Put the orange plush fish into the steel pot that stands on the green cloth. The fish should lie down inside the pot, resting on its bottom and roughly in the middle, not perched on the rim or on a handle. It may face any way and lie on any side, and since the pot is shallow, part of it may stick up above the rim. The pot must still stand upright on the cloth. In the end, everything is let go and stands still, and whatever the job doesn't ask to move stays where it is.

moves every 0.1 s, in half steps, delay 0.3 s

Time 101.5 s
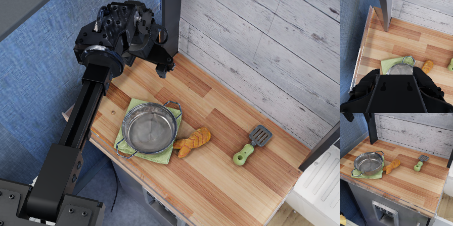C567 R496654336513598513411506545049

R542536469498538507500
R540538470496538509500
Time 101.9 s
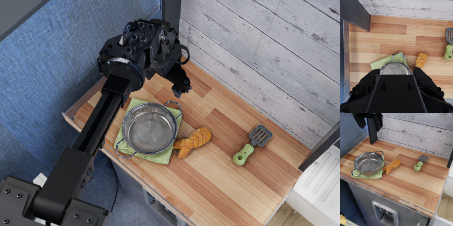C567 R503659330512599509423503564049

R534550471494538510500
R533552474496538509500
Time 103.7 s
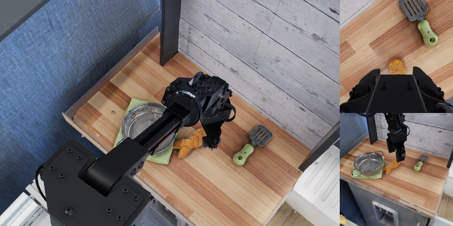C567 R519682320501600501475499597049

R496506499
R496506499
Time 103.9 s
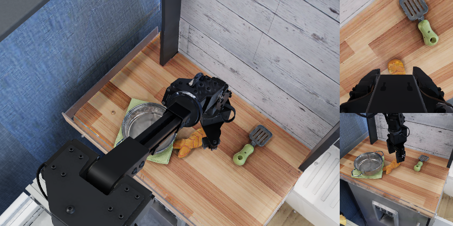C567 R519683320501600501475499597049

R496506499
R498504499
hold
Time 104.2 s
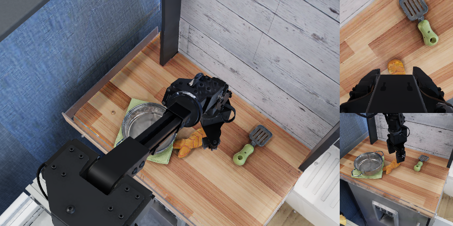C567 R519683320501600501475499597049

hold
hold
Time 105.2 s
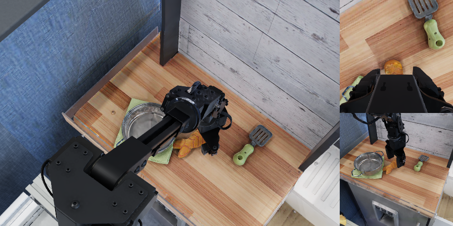C567 R518688318502600501462499592049

R501516498500496500500
R500516498
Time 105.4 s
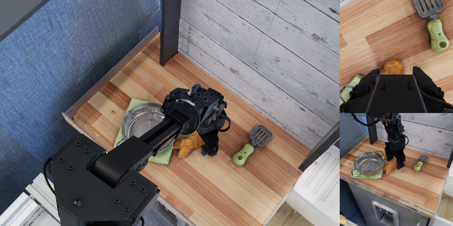C567 R517689318501600501459499591049

R500516498
R500510500
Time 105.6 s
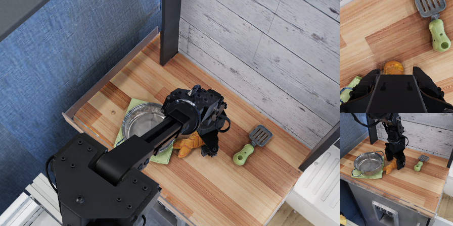C567 R517691318501600502459499591049

R500502498498496500460
R500500498500496500460
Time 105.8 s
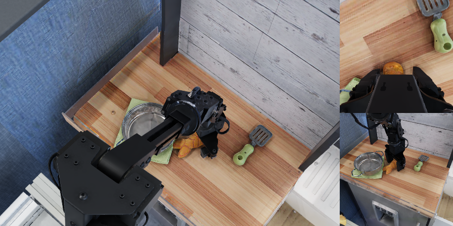C567 R517692318501600502458499591049

R502500500500498500465
R502500500500498500481
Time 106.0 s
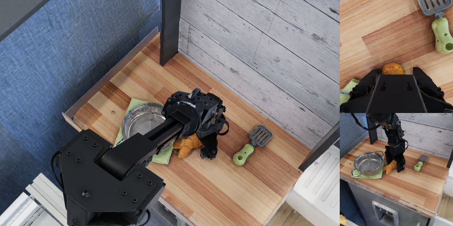C567 R517693318501600501458499591042

R500500500500498500481
R500498500500498500481
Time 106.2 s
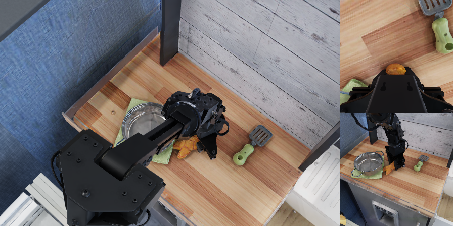C567 R517693318501600501458499591020

hold
hold
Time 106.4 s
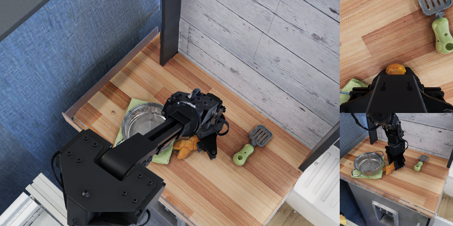C567 R517693318501600501458499591020

hold
hold
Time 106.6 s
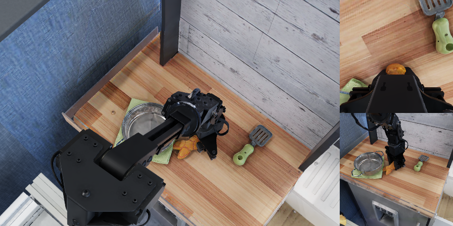C567 R517693318501600501457499590020

R510476498
R517454494
R509422496
R500394502
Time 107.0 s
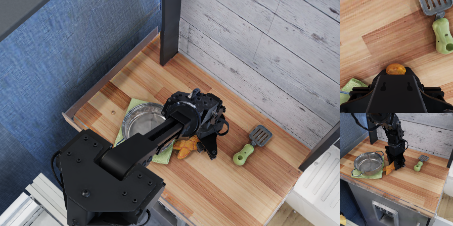C567 R517693318500600501457499590020

R465400517505500495490
R432418525505500495490
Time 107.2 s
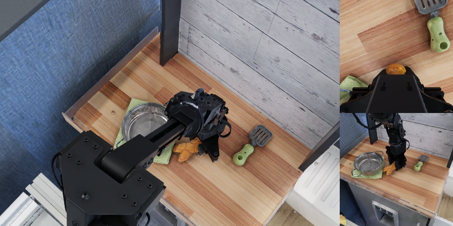C567 R517692316498600498456501590020

R418456528503496497490
R422484527503494497490
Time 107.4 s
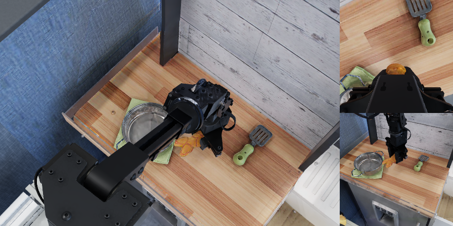C567 R517680316498600498458501591020

R441496519
R455510511
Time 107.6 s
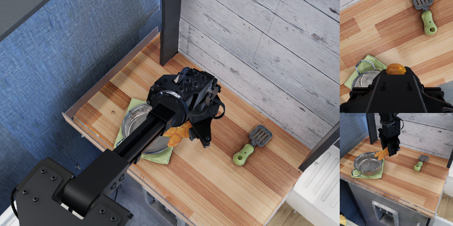C567 R511674318499600500459500591020

R467518510
R475518508
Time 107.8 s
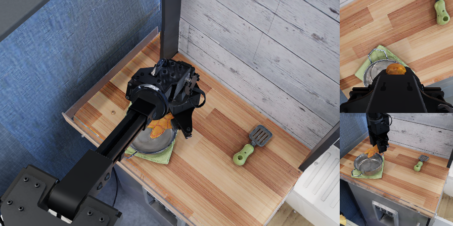C567 R504673321499600500458499591020

R481514507
R489512505
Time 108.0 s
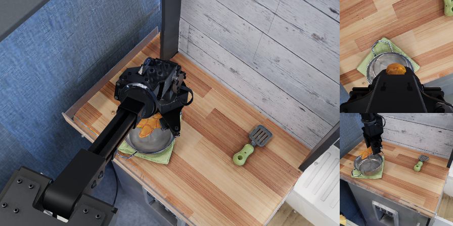C567 R500674321498600500457500591020

R496514501
R498516500
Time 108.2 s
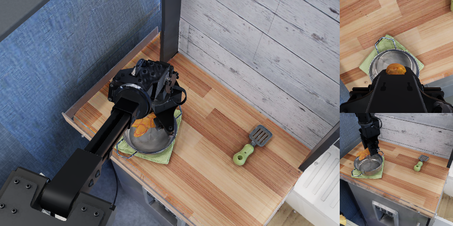C567 R498675322499600501457499590020

R498518500
R498516500
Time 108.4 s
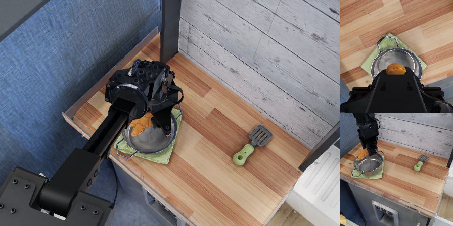C567 R497676323499600502457498590020

R498516500
R498512499
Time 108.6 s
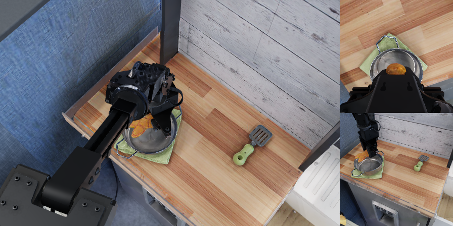C567 R497678323499600502457498590020

R498504500
hold
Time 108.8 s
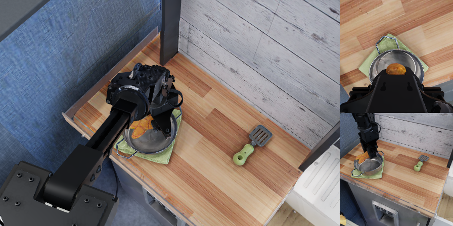C567 R497679323499600502457498590020

hold
hold
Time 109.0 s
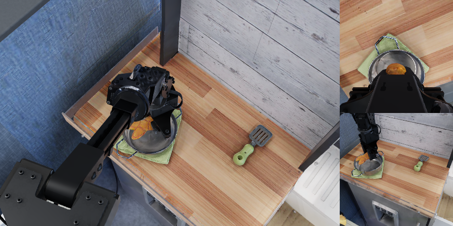C567 R497680323499600502457498590020

R500518502
R500532502
R500534498
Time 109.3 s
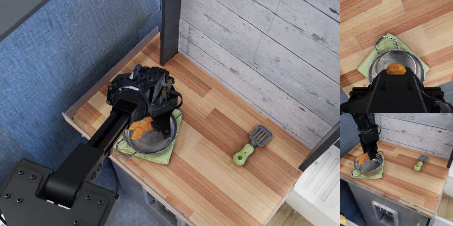C567 R497680323499600502457498590019

R500520498
R500516498
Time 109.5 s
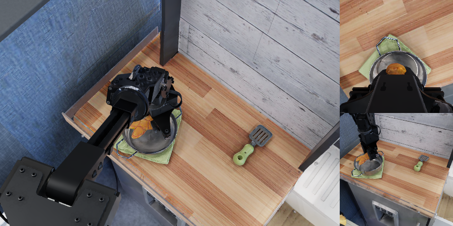C567 R497682323499600503457497590019

R502518500
R500518498
